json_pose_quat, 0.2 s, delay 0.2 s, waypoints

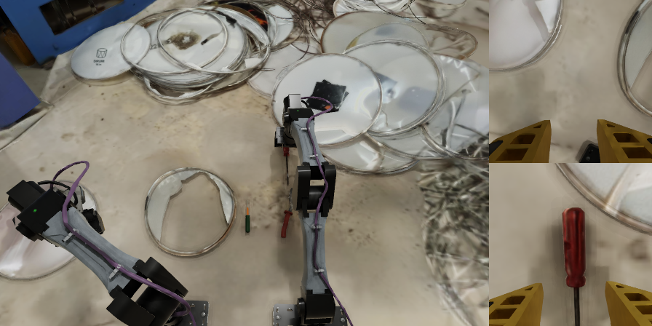R 575 -150 65, 33 0 -94, -2 -100 -1, 47. L 154 392 224, 27 16 -95, 45 -89 -2, 32. Camera -116 -5 945, 56 1 -83, 3 -100 1
{"right": {"position": [0.575, -0.150, 0.065], "rotation": [0.001, -0.986, 0.009, -0.167], "gripper": 0.047}, "left": {"position": [0.154, 0.392, 0.224], "rotation": [0.048, -0.961, -0.227, -0.154], "gripper": 0.032}}

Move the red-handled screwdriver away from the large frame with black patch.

{"right": {"position": [0.581, -0.151, 0.020], "rotation": [-0.001, -0.984, -0.001, -0.180], "gripper": 0.048}, "left": {"position": [0.154, 0.392, 0.225], "rotation": [0.050, -0.961, -0.226, -0.153]}}
